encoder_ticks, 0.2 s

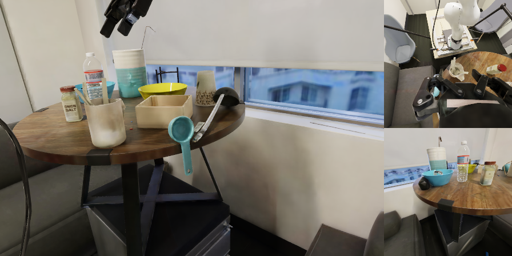R joints -33 11 15 -80 -6 54 -4, 400 -171 240, -60 15 -79, 25 97 0, 89. Camera 62 -610 226, 76 55 -36, 57 -82 -5
1675,2177,2214,1139,1976,2658,2002,89

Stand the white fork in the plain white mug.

done
